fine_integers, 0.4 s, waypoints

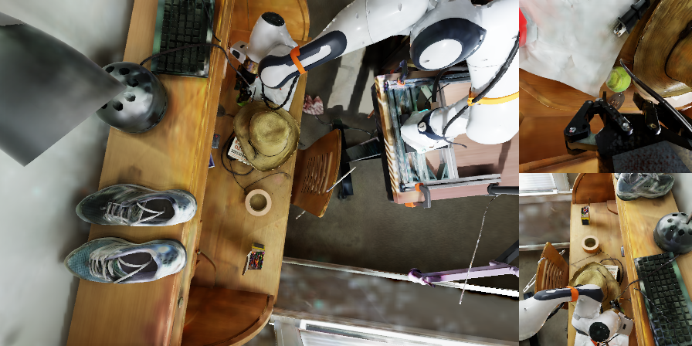R 763 -251 71, 43 23 -88, -9 97 21, 60. Camera 718 148 944, -1 -6 -100, -99 12 0
76345,-25069,7141,-578,26757,3088,6026

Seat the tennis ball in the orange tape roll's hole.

75990,-25210,4405,1173,27837,2353,7024
